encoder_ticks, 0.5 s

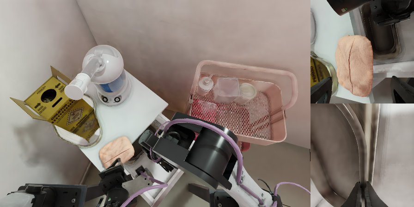R joints 59 139 45 33 -3 99, 190 16 62, 21 43 -88, -59 -66 -47, 3. L joints -95 98 49 -51 -42 -36, 91 75 266, 67 8 -74, -65 -42 -64, 66. Camera 83 -38 812, 40 3 -92, 3 -100 -2
2716,3625,2555,2421,2019,3176,3,965,3165,2604,1462,1575,1640,66

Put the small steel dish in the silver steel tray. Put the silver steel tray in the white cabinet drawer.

2724,3646,2571,2441,2026,3192,18,965,3165,2604,1462,1575,1640,66
